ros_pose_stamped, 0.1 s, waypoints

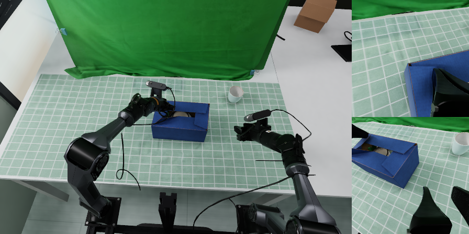R 305 -228 191, 62 40 -67, 43 -89 -14, 39. L 429 90 147, 59 -29 -75, -30 -94 13, 0. Camera -121 29 938, 52 1 -85, 6 -100 3
right_pose: {position: {x: 0.3052, y: -0.2283, z: 0.1906}, orientation: {x: -0.897, y: -0.176, z: -0.377, w: 0.151}}
right_gripper: {position: 0.0389}
left_pose: {position: {x: 0.4291, y: 0.0904, z: 0.1465}, orientation: {x: 0.928, y: -0.123, z: 0.331, w: 0.114}}
left_gripper: {position: 0.0000}

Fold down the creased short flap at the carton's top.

right_pose: {position: {x: 0.3058, y: -0.2287, z: 0.1908}, orientation: {x: -0.897, y: -0.176, z: -0.377, w: 0.150}}
right_gripper: {position: 0.0403}
left_pose: {position: {x: 0.4243, y: 0.0851, z: 0.1420}, orientation: {x: 0.931, y: -0.127, z: 0.325, w: 0.109}}
